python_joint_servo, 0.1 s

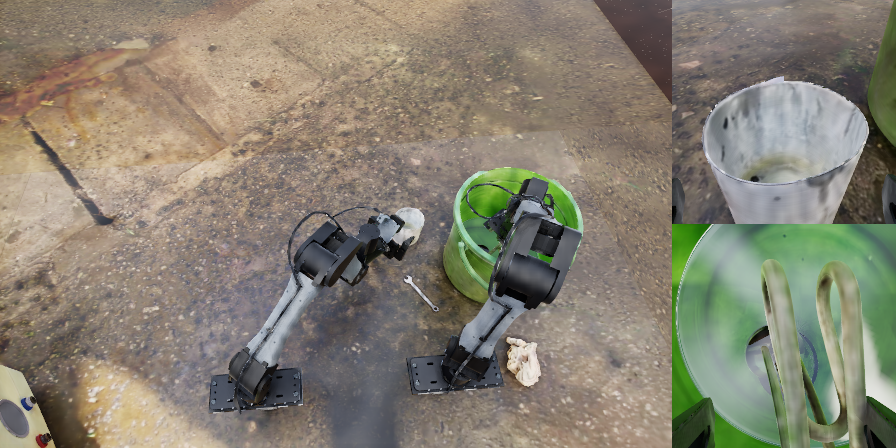R joints -32 106 63 -30 0 28, 324 -435 205, 25 -16 -95, -85 -51 -13, 71. L joints -40 157 78 62 9 3, 437 -178 104, 61 -73 -30, -77 -64 0, 98. Camera -161 39 1161, 51 -2 -86, -8 -100 -2
right.servo_j([-0.559, 1.845, 1.102, -0.526, 0.006, 0.482])
right.gripper.move(0.071)
left.servo_j([-0.707, 2.741, 1.359, 1.077, 0.160, 0.050])
left.gripper.move(0.098)

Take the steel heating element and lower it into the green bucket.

right.servo_j([-0.547, 1.788, 1.145, -0.586, 0.042, 0.510])
right.gripper.move(0.072)
left.servo_j([-0.716, 2.805, 1.482, 0.990, 0.145, 0.039])
